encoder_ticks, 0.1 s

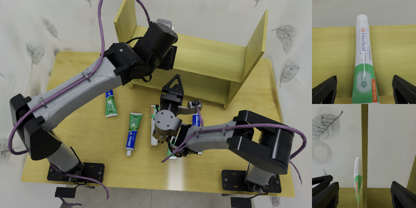R joints 70 103 44 61 83 88, 275 -34 230, 98 -22 1, 1 -1 -100, 58. L joints -49 95 93 -44 -26 -25, 351 22 303, 74 -19 -64, -24 -97 1, 62. Camera -102 2 893, 41 4 -91, 5 -100 -2
2848,3224,2550,2745,2993,3045,58,1496,3134,3111,1551,1757,1769,62

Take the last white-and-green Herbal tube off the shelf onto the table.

2848,3224,2550,2745,2993,3045,59,1499,3137,3112,1557,1755,1767,63
